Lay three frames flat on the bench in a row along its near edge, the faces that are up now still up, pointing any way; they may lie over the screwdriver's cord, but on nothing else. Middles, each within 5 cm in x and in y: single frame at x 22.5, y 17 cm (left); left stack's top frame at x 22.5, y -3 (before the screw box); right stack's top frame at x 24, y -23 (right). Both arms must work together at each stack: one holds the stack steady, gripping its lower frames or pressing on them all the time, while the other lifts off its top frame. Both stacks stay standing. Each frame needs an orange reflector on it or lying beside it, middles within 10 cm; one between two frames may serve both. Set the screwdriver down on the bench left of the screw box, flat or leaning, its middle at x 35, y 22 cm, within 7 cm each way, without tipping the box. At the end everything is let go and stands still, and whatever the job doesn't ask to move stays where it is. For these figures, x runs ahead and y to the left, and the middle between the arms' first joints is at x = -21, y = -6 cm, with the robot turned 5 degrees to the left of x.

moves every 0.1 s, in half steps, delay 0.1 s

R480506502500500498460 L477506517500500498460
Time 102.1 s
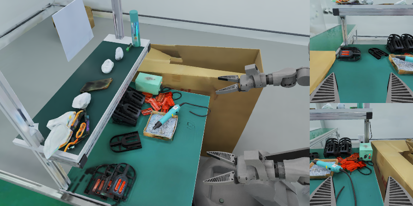C546 R590700483412538530533501595119e736646416 L548701354411539523525499597119e705645310

R460512504500500498460 L454514535499500494460
R444510505500500498477 L437510544499498496471
R442510505 L433504545497498496500
R442508505502500498500 L433506543
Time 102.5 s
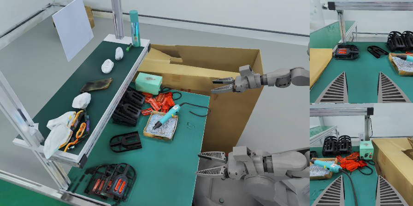C546 R582704484414541530533501594076e730658419 L539706362413545522524499597073e695662312

R444512505 L431502544498500498500
R464504503 L456502527
R464506503500498498500 L456502527500500498500
R456512502 L449514534499498494500
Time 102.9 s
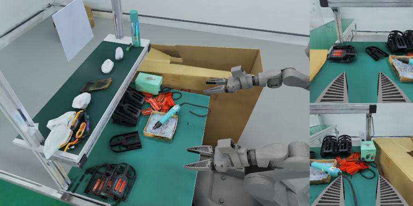C546 R575706484414542530533500594076e723668422 L531707368414546521524499597073e681676316

R444512505500500498500 L436514541499498494500
R444512506500500498500 L432508541497498496500
R444510506500500498500 L432508541497498496500
R444510505501500496500 L433510543499498494500
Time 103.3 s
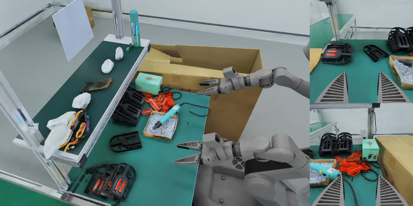C546 R564709485415544529532501595076e710679426 L519711377416551520523500597073e662688325

R442512505 L433510543499498494500
R442510507502500498500 L433508543499498494500
R444512506 L435510543
R444510506500500498500 L437510544499498494500
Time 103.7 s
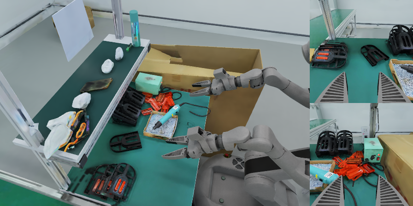C546 R554712486416546529532499595076e698686430 L507715386418555519522499598073e644693335

R444512506499500496500 L437514544497498494500
R444510506 L435510545499498494500
R444510506500500498500 L437514544499494494500
R446514506499500496500 L439514542499488494500
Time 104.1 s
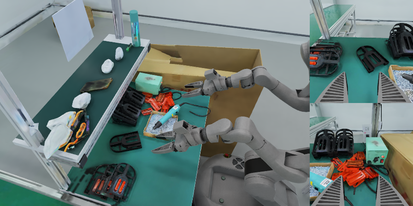C546 R545715486417548529532499595076e687690432 L497718393420558517520500598073e632694344

R444512505 L440514548499486496500
R444510505500500498500 L439514552501484496500
R444512505499500496500 L441516552501480496500e446474567
R446512506 L442516548501478496500e442470558
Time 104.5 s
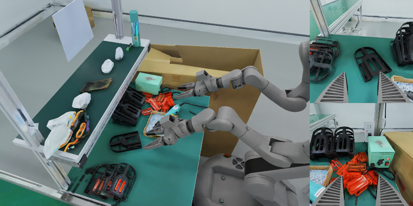C546 R535719487419551528532499595076e676692434 L486723401422562507510501600073e622690358

R464504505 L463506531502488498500
R470502504502500498500 L469504530502490498500
R468504502 L466512525502488498500
R468506502 L467510531502488498500e455476521
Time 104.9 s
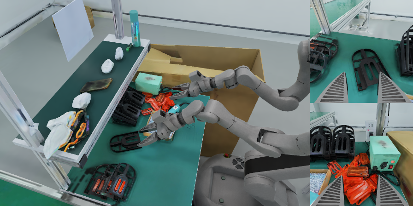C546 R528721488420553528532499595076e668693436 L478727406423564499499500600073e614686366

R474504503 L472504524500488498500e454480507
R478502502 L474502515500492498500
R482502501500500498500 L478500514500494500500
R484500501 L484502511
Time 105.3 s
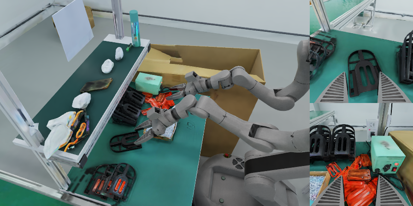C546 R523722488420553528532499595076e663693436 L474729410425565493492500600073e606682368

R488500500 L488500510500496500500e474492491
R490502502 L489500504e471492485
R490502500 L486500501498496500500
R488500500 L488500502
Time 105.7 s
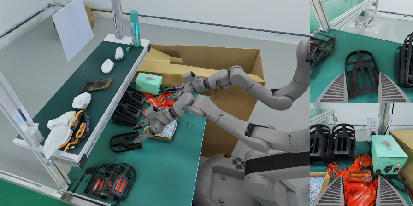C546 R521723488421554528532499595076e661693437 L472730412425566491489501599073e602680368

R486500501 L489500508502496500500
R488500502 L491502506
R492498501 L495500505e484494493
R496496501 Le486498490
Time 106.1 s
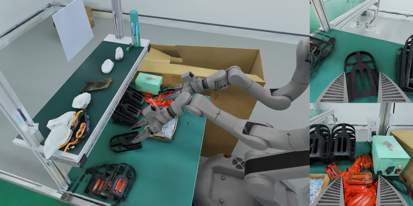C546 R519723489420554528532499595076e659693437 L471730414426566491488500599073e600679369

R498496500 L495498495
hold
hold
hold
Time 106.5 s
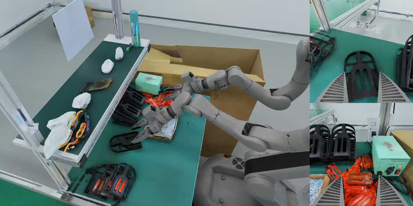C546 R519723489420554528532498595076e658692437 L470730413425566491488500599073e598678369

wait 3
R484510503499500496500 L494506499501488494500
R473520507499502492500 L486514499500476490500
R479516506499502492500 L488504510503484493500
R484512503 L484502511502494498500
R486514503499500494500 L481514497502494498500
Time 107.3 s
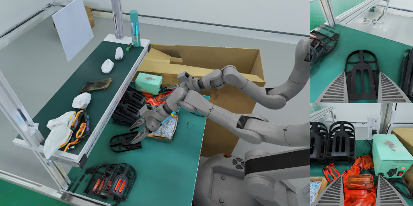C546 R515725490423557528533498594076e653692438 L469732413430569483477501597073e594673373

R487514505 L481516497502492498500
R487510505497500496500 L483510497502494498500e466476494
R491512506 L488508500e468478492
R495508505 L486504490498496500500
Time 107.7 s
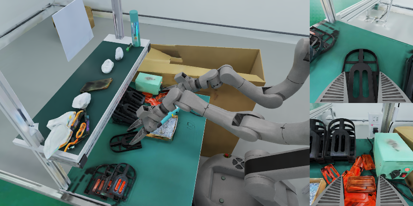C546 R513727490424559528533497595076e649691439 L466736413432571482474500596073e589669373

R496508501499500496500 L490506492
R494508501 L491504498
R493510503 L491508496
R493510503497502496500 L491508496
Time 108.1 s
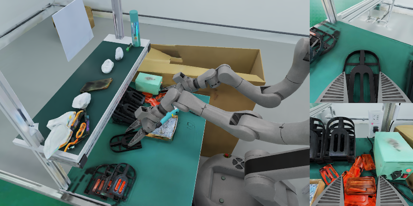C546 R511728490425560528533497595076e647690439 L464737412432571480472501596073e586667372

R493508503 L493508497
R499506504 L496504499
R503506506
R503504506
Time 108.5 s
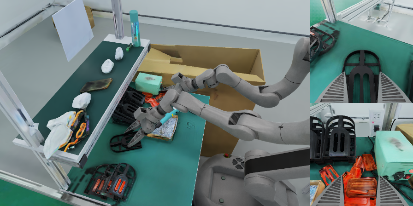C546 R510729490426561527533498594076e645690439 L463738412432571480472501596073e585666372

R503504506
R503504506
R502504502
hold
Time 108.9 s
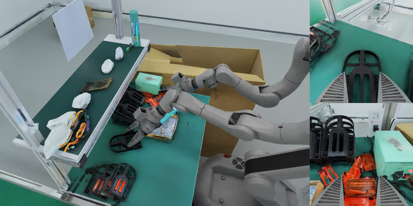C546 R510729491426561528533498594076e645690439 L463738412432571480472501596073e585666372

hold
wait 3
R500500500500500500484 L500500498500500500460
R500500500500500500484 L500500498500500500460
R500500500500500500492 L500500500500500500460
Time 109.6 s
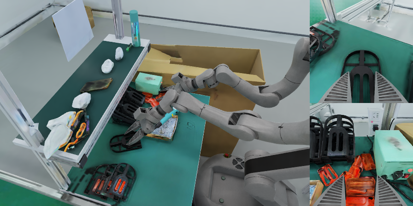C546 R510729491426561528533498594064e645690439 L463738411432571480472500596054e585666372

L500500500500500500460
L500500500500500500460
hold
R500500500500500500506
hold
R500470500501496504500 L500458498
R500440498501492508500 L501414496500502500490
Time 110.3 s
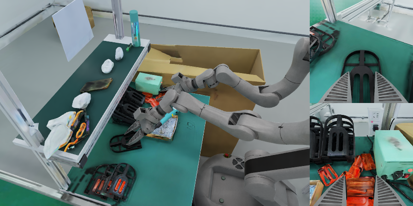C546 R510729491426561527533498594064e645690440 L463736411432571480472501596054e585667371

R498422500505486513500 L503420493502518500490
R498422502505482517500 L508448488502532498490
R503456506504488511500 L509482484498522498490
R503486504503496504500 L504498491498508500490
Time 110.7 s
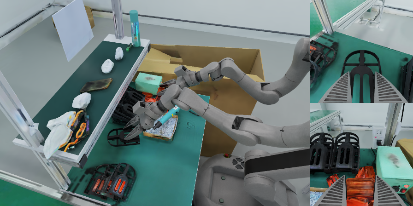C546 R510715491418553521524498597064e648691445 L463722408430571489485501599054e587671368

L505504503
L503502504
L503504507
L503504507
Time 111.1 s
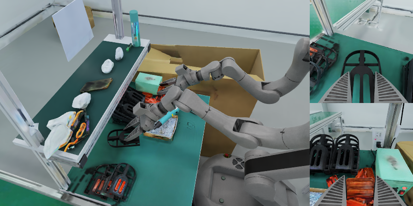C546 R510715491418553521524498597064e649692447 L463722408430570489486501599054e588672367

L503504504
hold
hold
hold
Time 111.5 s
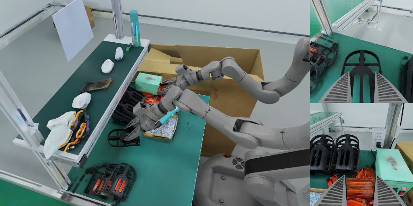C546 R510714491418553521523498597064e650692447 L463723409430571490486500599054e588673365

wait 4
R511500471500490500500 L506498491500510500490
R522502443502482498500 L511498482500522502490
R527506438502480498500 L511498471501524504490
R527506438502480498500 L512500467501522504490
R528506434502478498500 L514500467499524504490
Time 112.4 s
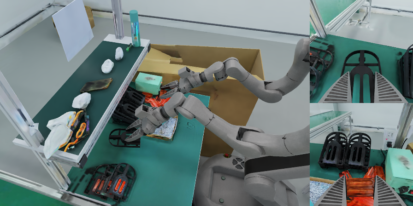C546 R513714481416553512512497599064e654693449 L465722407428570501500499600054e590677358

R527506436499480496500 L512500467499524504490
R527506440499480496500 L512500465499524504490
R526506434502478498500 L512498465499524506490
R527506438502480498500 L512498465499522506490
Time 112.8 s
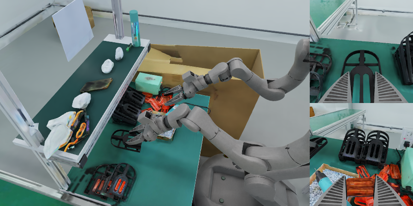C546 R518715466416555497495497600064e660694454 L467722403428567517521498598054e592680341

R527504438502480498500 L514500467499524504490
R526504434502478498500 L514498469499526504490e496478393
R525504438502480498500 L512498465499522504490e496470395
R525504440500480498500 L507496460497522507490
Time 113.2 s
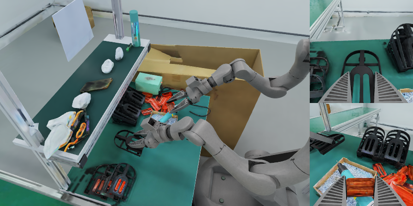C546 R523716453418556486480496598064e664694458 L471722400431566530538498593054e593678323

R526504434500478498500 L512494467499524506490
R525502438502480498500 L512494469499522506490
R523500439502480498500 L522496467499518504490
R523498437502480498500 L534498465499518504490e523464426
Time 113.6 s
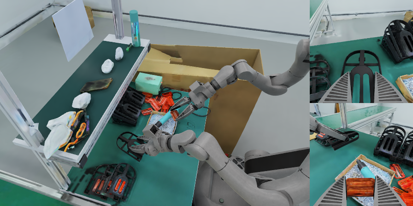C546 R528717439423558474466497594064e666693462 L475722396435564541552499585054e594671307

R521498441502480500500e496494533 L536496465498514502490e523464430
R519498441500480500500e496492533 L544498461496508501490
R517498448502482500500 L556498465
R517496442502480500500 L569504467497504496490
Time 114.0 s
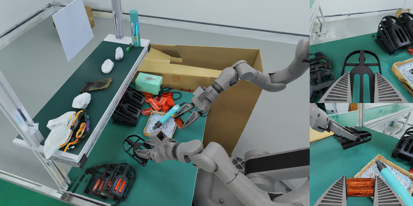C546 R532718428427559465454497589064e666692467 L482721390437563545558500581054e599667297

R509494464500488500500 L547510479
R510494466500488500500 L545506479
R515496450500484500500 L559502477498502498490
R519496439502480500500 L572508472495502497490e547480459
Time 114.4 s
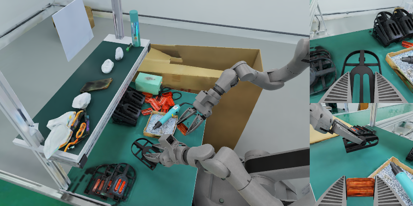C546 R536718416433560456444498583064e664691470 L494721385439565546560500580054e607666290

R507496464502488500500e482492522 L548508483e525476469
R506500466500486500500e480490524 L543504480496502499490
R507508460502482500500 L552498474
R510510447502478500500 L570504471497502496490
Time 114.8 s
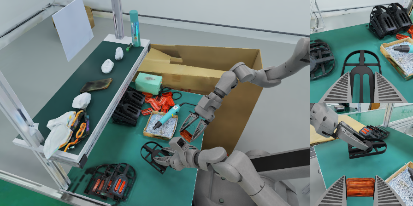C546 R539719407439561449435499576064e661690472 L504722381441567545561500580054e614663285

R501502471502488502500 L550508484
R492516481500496502500 L548512483497502496490e530474474
R489536472500498500500 L556508475498502498490e541464468
R489546465500498500500 L566510471496502499490
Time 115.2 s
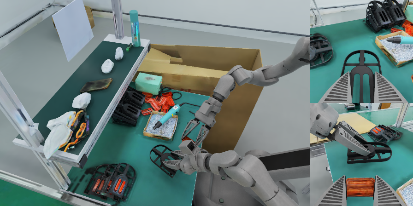C546 R541723399444561444429499570064e659689474 L514723377443569545562500579054e622660280

R488526480 L550510484
R484526491e494498501 L531524494
R482532493e494500501 L517530495500500500490e515488491
R483534495 L515534493e513488492
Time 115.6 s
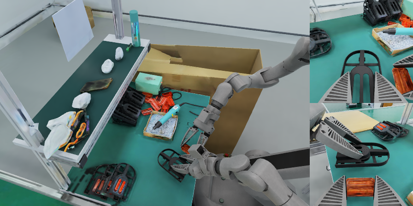C546 R540730394444561444428499570064e659690472 L523727374444570544562500578054e629656276

R483526497 L508528490
R483520497 L507524493
R484514499 L505518493
R486510499 L503514493
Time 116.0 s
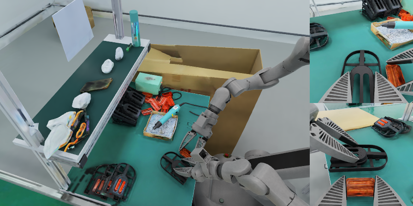C546 R538736393445561444428499570064e659690471 L526733373445571544563500578054e631655275

R488506500 L501508496
R490504500 L497506496
R488504502 L495508497
R488506500 L493508497
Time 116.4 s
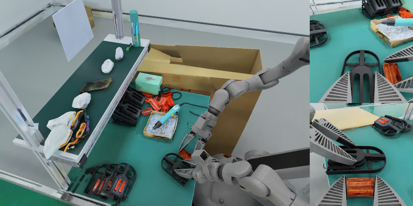C546 R537738392445561444428499570064e659691470 L527735373445571544563500578054e632655275

R488506500 L493508497
R490506500 L493506497
R491502504 L493502497
R491498504 L493498497
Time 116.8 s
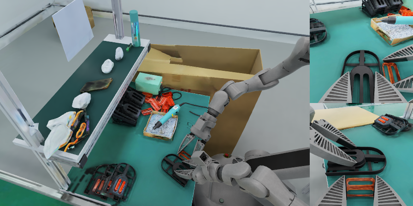C546 R537740392445561444428499570064e659691470 L527736373445571544563500578054e632655275

R493498503 L493498497
R493498503 L493498497
R493496503 L494498499
R493496503
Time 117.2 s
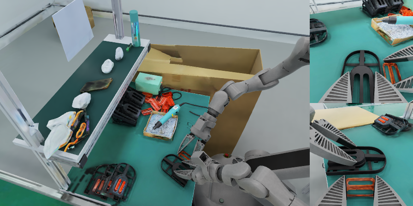C546 R537740392444561444428499570064e659691470 L527736373445571544562500578054e632655275

R493498503
R494498503
hold
hold
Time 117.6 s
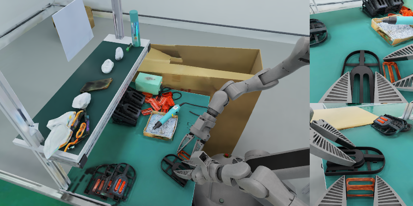C546 R536739392444561444428499570064e658691470 L526736373444570544562500578054e632655275

hold
hold
R500500500500500500514 L500500498500502500515
R500500500500500500514 L500500498500502498515
R500500500500500500510 L502500498500500498515
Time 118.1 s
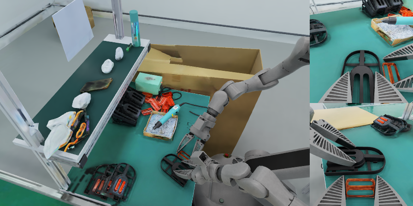C546 R536739392444561444428498570072e658691470 L526736373445570545563500578059e632655275

L502500500500500500505
hold
hold
hold
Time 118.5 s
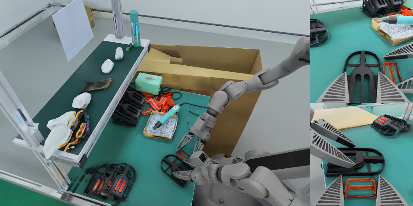C546 R536739392444561444428498570077e658691470 L526736373445570544563500578067e632655275

R508472511
R518446519
R519450517
R526450521 L500454500
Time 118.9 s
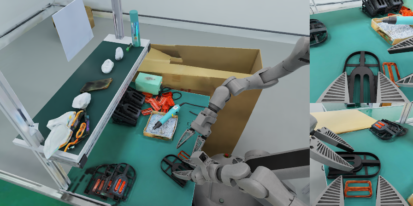C546 R537731395443561444429497570077e658690472 L526736373445570544563500578067e631654275

R528438531 L500408500
R525442546500504498500 L501410524498506498500
R523456555500510498500 L496430543494512501500
R517472560500520498500 L487452547489522504500
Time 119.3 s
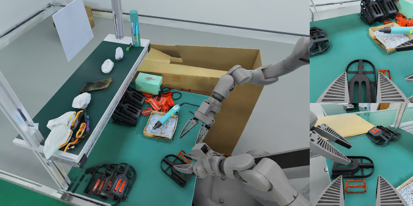C546 R540718405441560447432497573077e660689475 L527721377447572545565501576067e626651275

R514484563500526498500 L486472545487532505500e405426494
R513492561499526496500 L483486542485534505500e404406496
R510496561499526496500 L479490539485532507500
R507500539498518498500 L476486525489520506500
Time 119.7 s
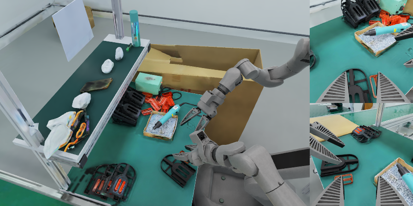C546 R540715418433561458445497583077e665691472 L527719386456575549580507560067e611643276

R506500544498518498500 L471484528489520508500
R502496563500524498500e520504486 L480494543487526505500
R503498548500518498500e513502493 L471484530491518506500
R504500544498518498500 L462472534492518510500
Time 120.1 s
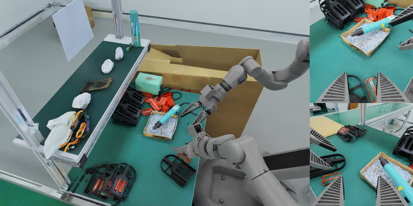C546 R541714430427561469459497591077e669692468 L525719395463578550589514544067e597638281

R503498558498522498500 L478492545489526506500
R504500544500518498500 L475484539493520505500
R505500546500518498500 L469476540493520505500
R500496565500524498500 L480492546489526504500
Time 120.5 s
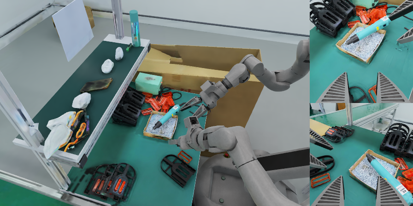C546 R540712440423561479472498596077e671692467 L524721402471582550595517527067e587636287

R501498551500518498500 L475482539493520505500
R501502551502518498500 L473480542493520507500
R502500565500522498500 L481492548489526506500
R501500551500518498500 L482484544493520505500e451472542
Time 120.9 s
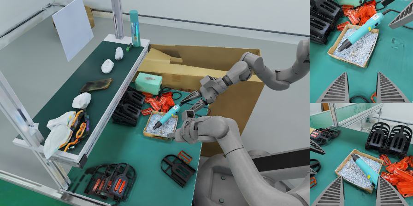C546 R540711451421561490485497599077e671692468 L523722409477585548597520512067e578634294

R503502546500518498500 L474478548493522505500e454466545
R499498561500524500500 L479488553491528504500
R499500549498518500500 L478482545495520505500
R496508542498518498500e493500497 L479484549493522505500
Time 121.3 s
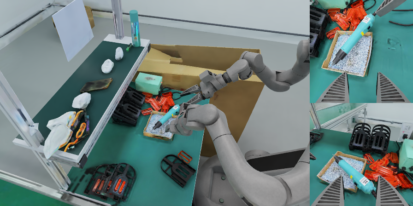C546 R540709463420560503501497600077e670692466 L521720419483587546597522492067e567629306

R488508555498526498500e484502493 L484498554487530505500
R471514560500530498500 L480490567487534507500
R461520550498528498500 L478486567489532506500
R469514532498518498500e472500491 L485486548493522503500
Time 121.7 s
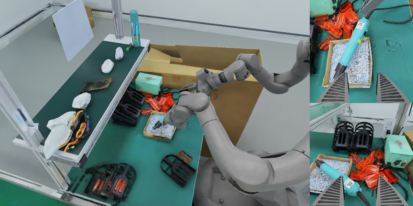C546 R537712473423561516518497598077e667693463 L520722428490591540593522472067e561625317

R464520523498514498500e471498497 L486488543493520503500
R453530523500516498500 L488498543491524504500
R455528521500516498500 L488496543491522504500
R460522516498514500500 L489494539493518503500
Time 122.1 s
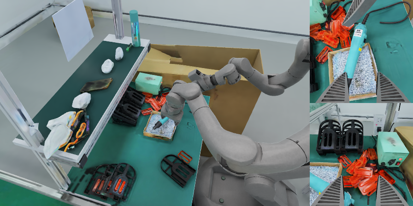C546 R530717479426563525529497596077e661693460 L518722436495593535587521456067e557621330

R466520513498512500500 L492496534494516503500
R471518508498510498500 L493498528494516503500
R477514506500508498500e474498468 L494498522494512503500e496470542
R478512504500506500500e480498469 L493496518496508503500e497468537
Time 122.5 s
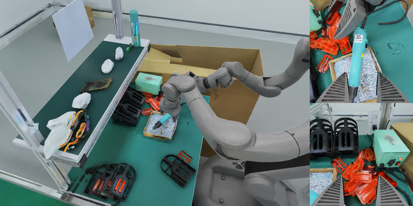C546 R523721483429563532538497592077e655693457 L518723442498595531581520445067e556617340

R485512495498504500500 L489490518498506502500
R487510496 L490492514498506500500
R489508498498502500500 L498498511498506500500
R490506500e488498478 L496500511498506500500
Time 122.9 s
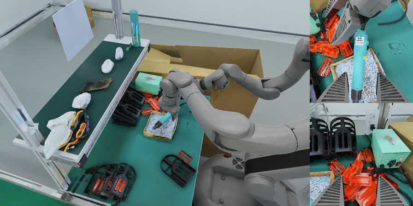C546 R521722483430563533540497591077e653692453 L517722445499595530579520442067e555614345

R490506500500502498500e487498472 L496500509496506501500e501476528
R493510497 L494500509496506503500e502472530
R494508499498504500500 L490490514499506504500
R496504501 L492492510
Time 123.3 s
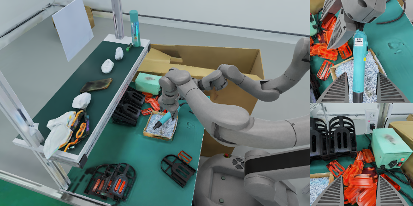C546 R519723483431564534542497591077e651692450 L517723446499596528576519438067e556611349

R497504496 L496496503
R502504498
hold
hold
